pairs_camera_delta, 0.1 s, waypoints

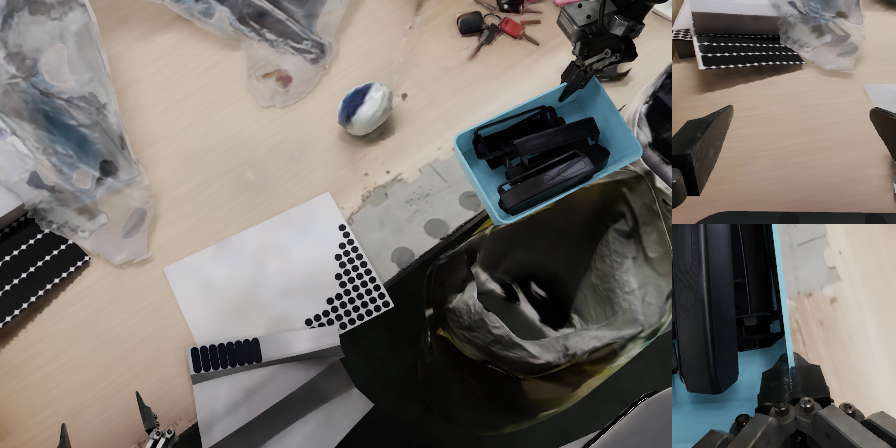R 308 -174 966, -29 60 75, -44 -78 45, 4. L -277 220 836, -40 -66 63, 91 -38 18, 88. Camera 961, 0 -41 -91

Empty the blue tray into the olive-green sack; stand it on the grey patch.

R: position x=+3 y=-1 z=-19 rotation rx=+10.3 ry=-5.1 rz=+2.2 grip=-4
